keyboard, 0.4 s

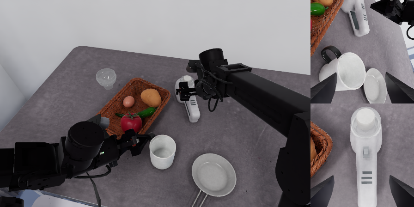R 140 494 480, -13 81 58, 99 7 13, 70. L -45 461 272, 67 47 57, 67 -71 -20, 59. Camera 631, 0 75 66, 100 0 0

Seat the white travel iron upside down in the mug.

R> d1 f7 w10 k1 l2 L> x1
